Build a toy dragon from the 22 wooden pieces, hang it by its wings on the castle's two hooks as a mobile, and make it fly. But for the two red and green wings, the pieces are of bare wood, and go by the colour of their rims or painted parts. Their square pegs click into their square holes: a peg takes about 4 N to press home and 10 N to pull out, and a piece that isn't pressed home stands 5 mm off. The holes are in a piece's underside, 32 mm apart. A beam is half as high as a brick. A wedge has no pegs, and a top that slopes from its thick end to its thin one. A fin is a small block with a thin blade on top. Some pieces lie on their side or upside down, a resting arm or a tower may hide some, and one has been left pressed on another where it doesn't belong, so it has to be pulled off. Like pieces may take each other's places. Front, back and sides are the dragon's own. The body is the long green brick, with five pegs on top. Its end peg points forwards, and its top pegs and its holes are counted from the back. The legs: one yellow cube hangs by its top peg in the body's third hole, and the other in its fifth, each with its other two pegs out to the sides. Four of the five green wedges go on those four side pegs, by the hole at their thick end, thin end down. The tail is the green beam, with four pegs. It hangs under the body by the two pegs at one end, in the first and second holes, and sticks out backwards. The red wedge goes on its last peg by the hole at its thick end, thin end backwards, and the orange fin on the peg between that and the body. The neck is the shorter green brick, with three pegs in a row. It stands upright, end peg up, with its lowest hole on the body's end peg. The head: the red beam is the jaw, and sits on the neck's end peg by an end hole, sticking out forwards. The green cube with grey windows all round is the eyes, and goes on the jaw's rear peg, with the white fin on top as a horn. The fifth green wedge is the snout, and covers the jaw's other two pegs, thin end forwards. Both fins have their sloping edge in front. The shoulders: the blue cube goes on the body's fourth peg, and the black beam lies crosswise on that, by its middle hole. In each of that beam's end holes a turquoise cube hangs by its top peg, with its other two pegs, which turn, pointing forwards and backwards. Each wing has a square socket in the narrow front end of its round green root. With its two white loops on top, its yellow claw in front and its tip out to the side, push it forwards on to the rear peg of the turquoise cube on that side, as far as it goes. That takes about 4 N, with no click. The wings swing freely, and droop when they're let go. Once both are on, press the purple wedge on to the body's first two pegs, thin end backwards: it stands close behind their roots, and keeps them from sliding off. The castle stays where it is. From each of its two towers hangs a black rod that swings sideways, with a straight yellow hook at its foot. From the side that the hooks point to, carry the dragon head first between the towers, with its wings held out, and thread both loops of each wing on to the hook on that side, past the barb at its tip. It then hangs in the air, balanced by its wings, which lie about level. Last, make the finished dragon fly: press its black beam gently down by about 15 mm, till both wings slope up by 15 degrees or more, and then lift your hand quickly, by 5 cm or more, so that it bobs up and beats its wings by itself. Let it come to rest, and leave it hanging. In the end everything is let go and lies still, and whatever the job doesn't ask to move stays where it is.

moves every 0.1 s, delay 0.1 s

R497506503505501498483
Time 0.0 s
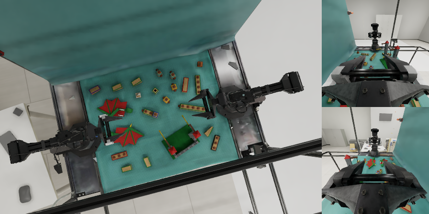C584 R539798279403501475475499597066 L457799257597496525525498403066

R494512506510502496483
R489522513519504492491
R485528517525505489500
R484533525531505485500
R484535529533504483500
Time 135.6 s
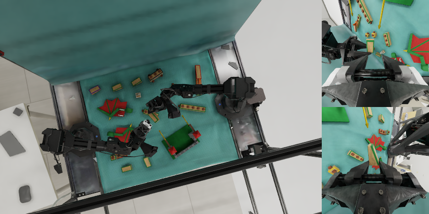C584 R487829274446571455429433478031 L483818261534574558446566447049

R482491496497503504490
R488489498498502503490
R492486500498502504490
R493486500499502504490
R494487499499501503490
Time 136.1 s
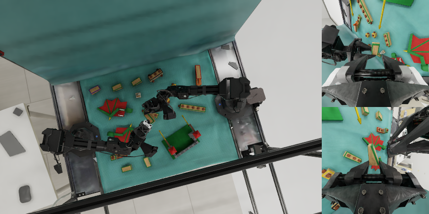C584 R484830273445570455429432481031 L483818261534574558446566447049

R494486499499501503490
R495487499499501503490
R497492500
R499494499
R499494500
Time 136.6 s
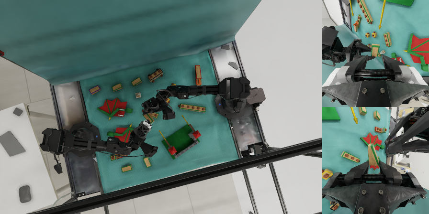C584 R483828273444569455430431482031 L483818261534574558446566447049

R499495500
R500497500
R500498500
hold
hold
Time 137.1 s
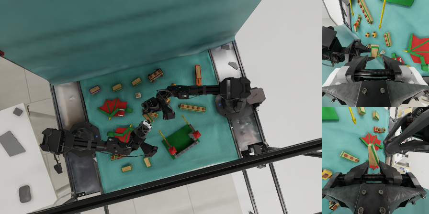C584 R483827273443569455431430482031 L483818261534574558446566447049

hold
L501503501502503500500
L501505504504505501500
L501508506506506503500
L499511506507507503500
L500515508505505503500
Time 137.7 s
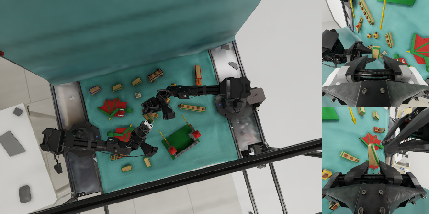C584 R482827273443569455431430482031 L485818263538571559444569454049

L502516509503503503500
L502516511502501503500
L500514508501501503500
L499513506501501503500
L499512506
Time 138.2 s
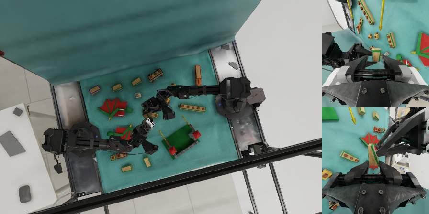C584 R482827273443569455431430482031 L487822266539570560443569456049

L499512506
L499512506
L499513505
L498511504
L497508502
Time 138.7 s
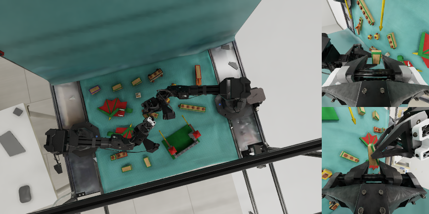C584 R482827273443569455431430482031 L488824268539570560442569457049

L496506501
L496506500
L496506501
L496506500
L497505500
L498503501
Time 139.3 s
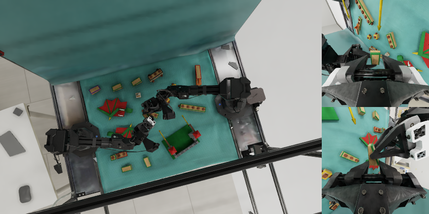C584 R482827273443569455431430482031 L488826268538570560441568457049

hold
hold
hold
hold
L500500500500500500460
L500500500500500500460
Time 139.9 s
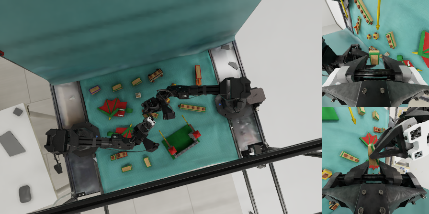C584 R482827273443569455431430482031 L487826268538570560441568457036

L500500500500500500465
L500501499499500500470
L499500500499500500470
L500500499499500500470
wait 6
R500499500500500500520
R500500500500500500520
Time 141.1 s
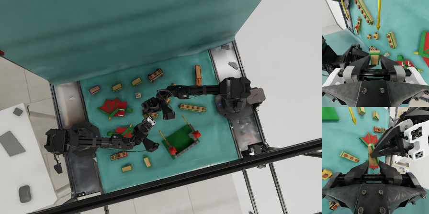C584 R483827273443569455431430482033 L488826268538570560441568457031

R500500500500500500516
hold
hold
L501498502
hold
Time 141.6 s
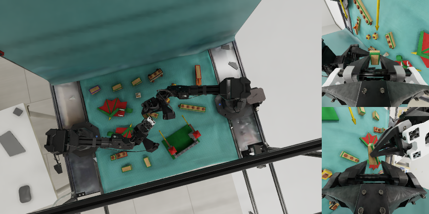C584 R483827273443569455431430482049 L487826268538571559441568457031

hold
hold
R506493505
R512487510
R527476519501499499500
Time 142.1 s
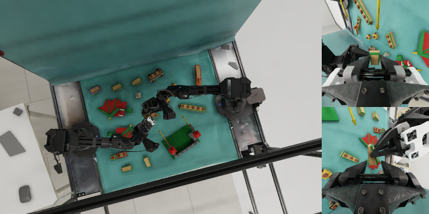C584 R484824273443568454431430481049 L487826268538571560440568457031

R539472527502499498500
R557479526504495497500 L496504497497496500490
R570489521506491495500 L493508494494492500490
R577500515508488493500 L486516486488484501490
R579505512508488492500 L482521479484479502490
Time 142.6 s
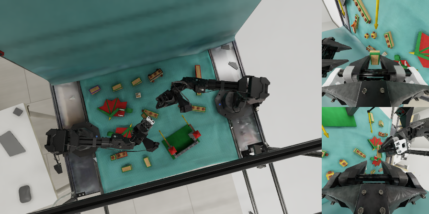C584 R509814281450573454432434469049 L484829267531575558445564447031

R580512510508487491500 L477524470480474504490
R580515509508487491500 L474525462478471504490
R573517504512480488500 L471524455477470507490
R567519500516473485500 L470521451478470509490
R560517502518468481500 L470516447479470512490
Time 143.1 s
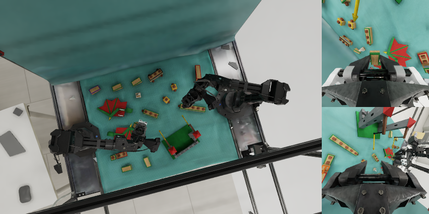C584 R543816283471585457437449442049 L471841252501592539473538411031

R556513504520466480500 L469512443479469513490
R544522510520469480500 L469506440480470516490
R532529512520471482500 L468501438481471518490
R515553509516477484500 L467501437482473520490
R505573504513482486500 L466502438482475522490
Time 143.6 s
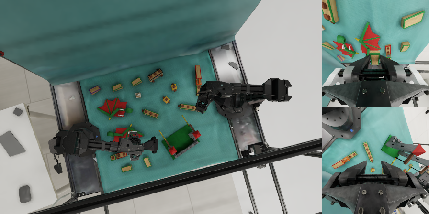C584 R561825285508597479463483409049 L457844228466594503515509401031

R503579503511484488500 L470520455487483516490
R508576502510484489500 L472537472492489511490
R512565503508486491500 L479544486496495507490
R515555502506488492500 L487541492498498504490
R514542503504492493500 L491532495
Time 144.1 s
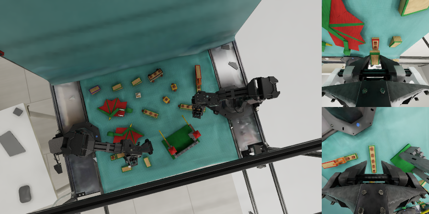C584 R562853285520598493480497402049 L449857217453587486531501405031

R513532503503494494500 L493524496
R510520504502496495500 L494513496
R509513503501497495500 L494506496
R509509504501498495500 L494502496
R508508504501498496500 L494501496
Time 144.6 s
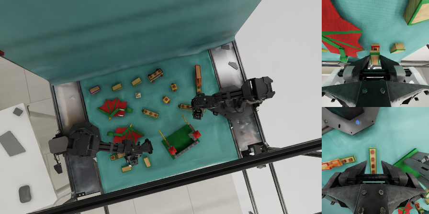C584 R563859285522598495483499401049 L449863217454587486531501405031

R508508503501498496500 L494501496
R508507503501498496500 L494500496
R506506503501499496500 L495500497
R504503502 L497500498
R503502502
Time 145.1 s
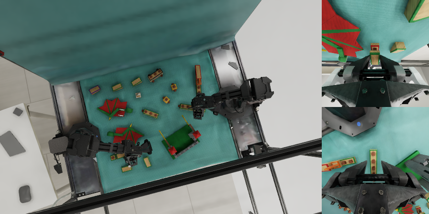C584 R565861286525597496485500401049 L448863216452587485531501405031

hold
hold
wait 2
L496502499
L491506498
L493506497
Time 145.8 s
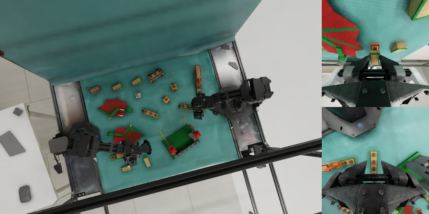C584 R565861286525597496485500401049 L446864216451586486530501405031

L497504498
hold
hold
hold
hold
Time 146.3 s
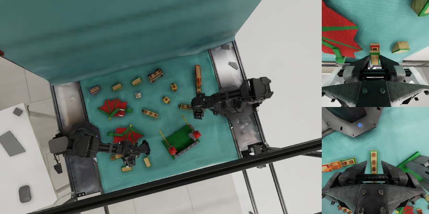C584 R565861286526597496485500401049 L445866215452586486530501405031

L499501500
L498502500
L499502500
L500503500
hold
hold
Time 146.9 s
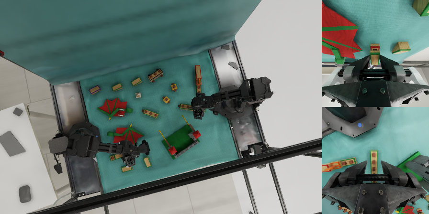C584 R565861286526597496485500401049 L444867215452587485531501405031

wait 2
L500503500
L501505500
L501508500501500499490
L501509501
L501509501
L501510501501499499490
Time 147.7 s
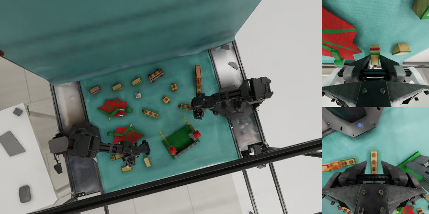C584 R565861286526597496485500401049 L445868215453587486530501405031

L502510501
L502508501
L502508501
L501508501
L500505501
L500501500500500501490
L500500500
L499500501
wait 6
L500500501500500501520
L500500500500500501520
L501500500500500500516
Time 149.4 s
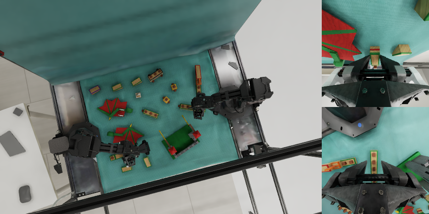C584 R565861286526597496485500401049 L444869215452586486530501405047

L502499499
L502499500
L502499500
L502499500
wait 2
L506490501
L511481503
L517470518503492497500
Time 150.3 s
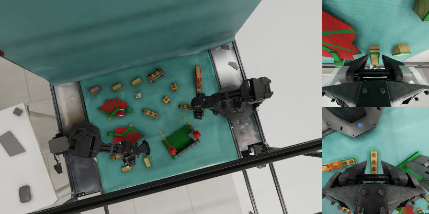C584 R565861286526597496485500401049 L446867215452586486530501405049

L521464532506484495500
L515469552510472493500
L507476564512465492500
L497482569513461491500
L489487569514460492500
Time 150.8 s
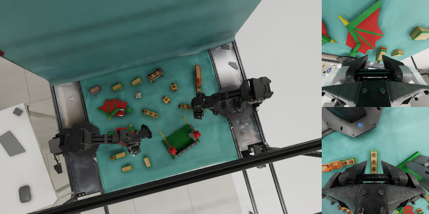C584 R565861286526597496485500401049 L452855236468593482566508425049

L501493567513463493500
L514499568512465494500
L526506570511469494500
L533509573510472494500
L531510575510473494500
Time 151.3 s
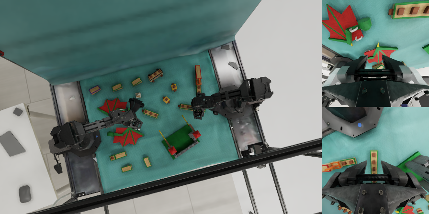C584 R565861286526597496485500401049 L459854266487598487595509470049

L526511577509474494500
L519511576509475495500
L514511573508477496500
L508511562507481496500
L504511553506485497500
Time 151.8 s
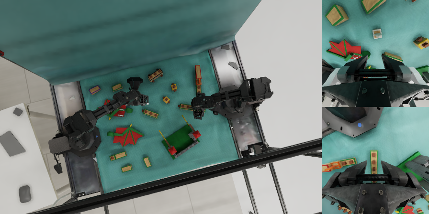C584 R565861286526597496485500401049 L467859297497600496600503507049

L502513536505490498500
L501515523504493499500
L501510511502497499500
L501504507
L500500505
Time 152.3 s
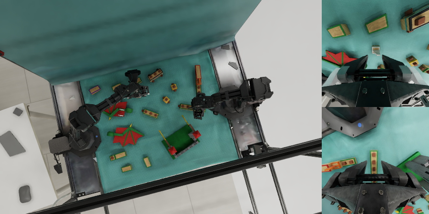C584 R565861286526597496485500401049 L468864306499600500599501516049

L500499504
L500499504
L501499504
L500499503
L500499502
hold
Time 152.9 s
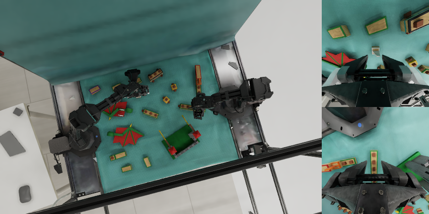C584 R565861286526597496485500401049 L468864307499600500599501517049

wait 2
L501509501
L501517502
L501522501
L500523500
L498520498
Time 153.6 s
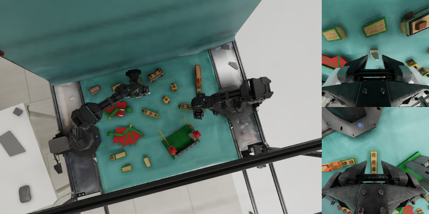C584 R565861286526597496485500401049 L469869308500600501599500517049

L496518496
L495512496
L495508496
L495506496
L495505495
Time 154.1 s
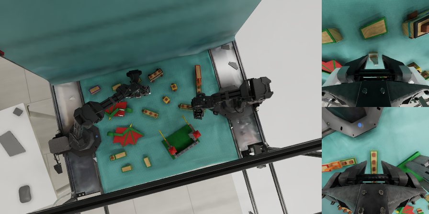C584 R565861286526597496485500401049 L469873309500600502599499517049

L495504496
L495504496
L496503497
L498502498
hold
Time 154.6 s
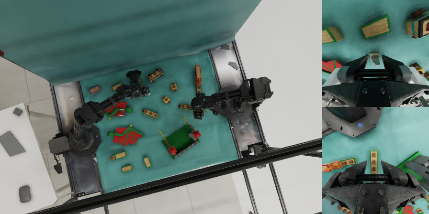C584 R565861286526597496485500401049 L468874308499600501599501517049

hold
hold
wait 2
L500500500500500499460
L500500500500500499460
L501499500500500500465
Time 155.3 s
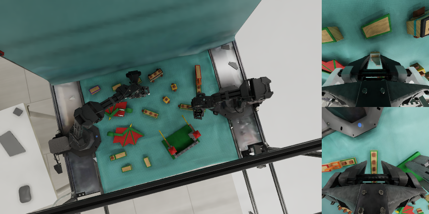C584 R565861286526597496485500401049 L468874307499600501599500517030

L500499500500500500471
L501499500500500500471
L501499501500500500471
hold
hold
L501499501
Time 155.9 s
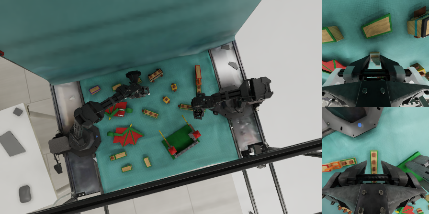C584 R565861286526597496485500401049 L468874307499600500599501517030

hold
hold
L502499501
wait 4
L499490499
L499480499
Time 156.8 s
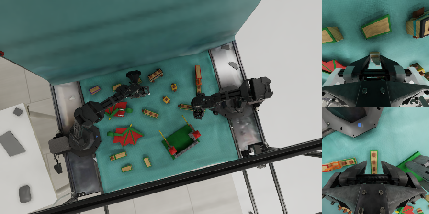C584 R565861286526597496485500401049 L468874307499600500599501517030

L502469485500509500490
L507459472501517499490
L509462451501529498490
L506471433501537499490
L500478427500540500490
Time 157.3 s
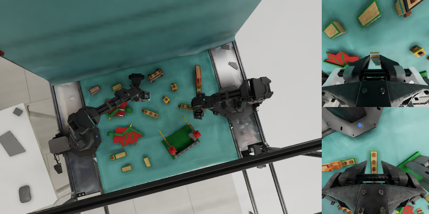C584 R565861286526597496485500401049 L470861294500600501599501487030

L494480428500540501490
L487483432500539501490
L482485434500539500490
L477488437500540501490
L473490440500540501490
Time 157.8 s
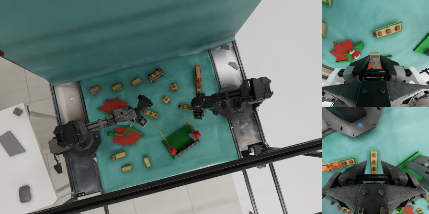C584 R565861286526597496485500401049 L466853265500600501573501432030

L468493444500540501490
L466495447499540501490
L469498452499539501490
L472501454499539502490
L476503457500539502490
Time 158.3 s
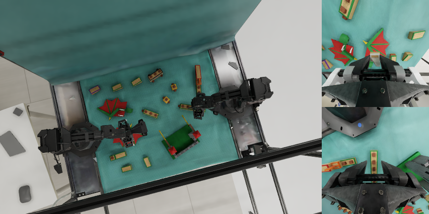C584 R565861286526597496485500401049 L454849243502600501519500402030

L479503459500540502490
L479504462500540502490
L478505464500540502490
L477504466500540502490
L475505467500540502490
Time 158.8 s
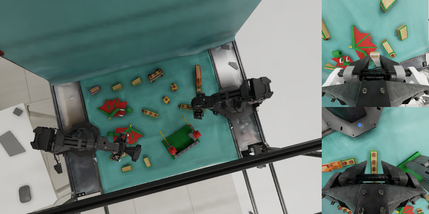C584 R565861286526597496485500401049 L446849227502600500458501409030

L473505469500539502490
L472505470500539502490
L473506475500536502490
L474507478501534502490
L477513483501528502490
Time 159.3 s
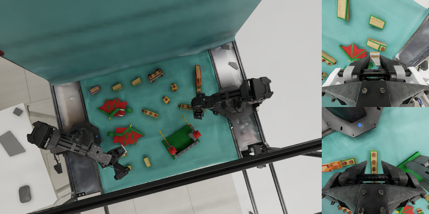C584 R565861286526597496485500401049 L437849215502600499415501448030

L479518487501523502490
L485521493500514502490
L490522497500507502490
L493517500501503502490
L493511500501502503490
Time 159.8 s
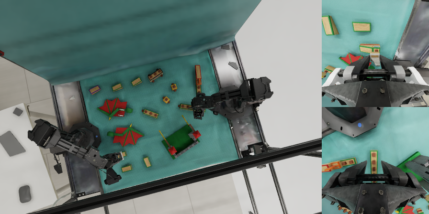C584 R565861286526597496485500401049 L434854212503600498406502466030

L493508500501502503490
L493508500501501503490
L494507500
L494507500
L495505500
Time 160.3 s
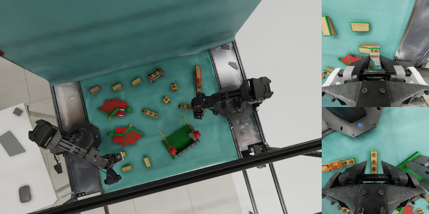C584 R565861286526597496485500401049 L433856211501600499406501467030

L497503500
L498502500
hold
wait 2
L499503501
L498506501
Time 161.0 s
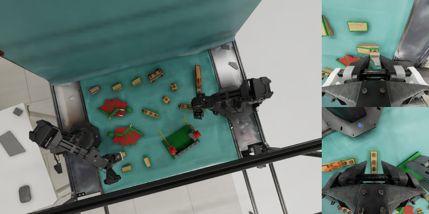C584 R565861286526597496485500401049 L432857212500600499405500468030

L498507501
L499507500
L500506500
L500506500
L500505500
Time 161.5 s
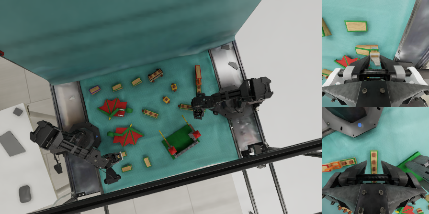C584 R565861286526597496485500401049 L431859212500600499405500468030

L500504500
L499503501
L499502501
hold
hold
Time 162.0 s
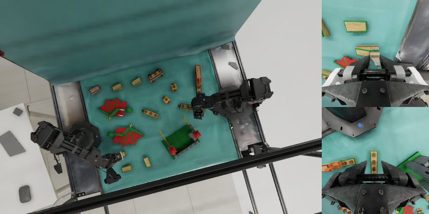C584 R565861286526597496485500401049 L431860212500600499405500468030

hold
L499502501
L500504501
L500505500
L499506501
L499506501500501500490
L498506501
L498505502
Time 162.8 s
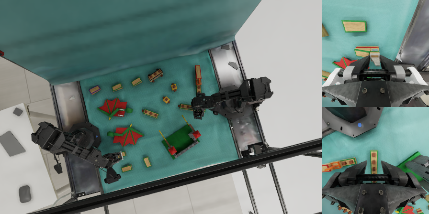C584 R565861286526597496485500401049 L431862212501600499405500468030

L498505502
L498504501
L498504501
L499503501
L501501500
L501500500
L501500500
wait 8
R503510500
R507519500501499500500
R509525500
R509527499
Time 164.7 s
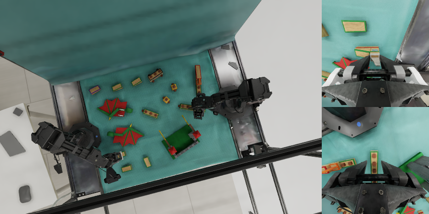C584 R567866286525597497485501401049 L431862212501600499405500468030

R508523499
R507518498
R505511498
R503505498
R503502499
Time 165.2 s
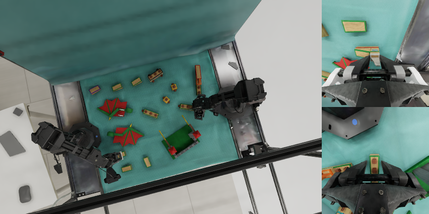C584 R568873286525597497485501401049 L431862212501600499405500468030

R502501498
R502501498
R503502499
R502501499
R502501499
hold
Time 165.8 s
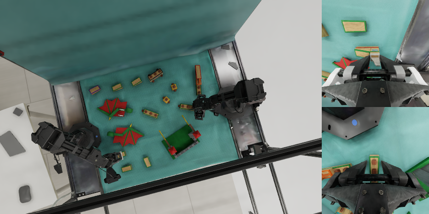C584 R569873286525597497486501401049 L431862212501600499405500468030

hold
R500500501500500500460
R499499500500500500460
R500500500500500500465
R500500500500500500470
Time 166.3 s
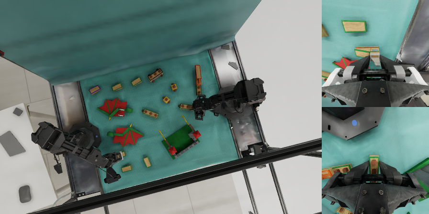C584 R569873286525597497486501401031 L431862212501600499405500468030

R500500500500500500470
R500500500500500500470
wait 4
R500490500 L501500500500500500514
R500479500 L501500500500500500510
R494459499 L501500500500500500507
R486444498
